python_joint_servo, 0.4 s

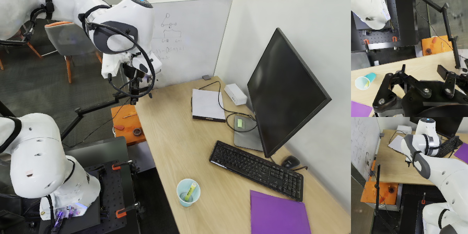R joints 13 -33 14 -145 18 104 24, 280 203 357, -19 10 -98, 12 99 8, 88. Camera 265 -341 821, 24 62 -74, 95 -31 4
arm.servo_j([0.219, -0.581, 0.246, -2.531, 0.310, 1.823, 0.411])
arm.gripper.move(0.088)

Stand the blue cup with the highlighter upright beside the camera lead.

arm.servo_j([0.242, -0.252, 0.241, -2.477, -0.074, 1.777, 0.266])
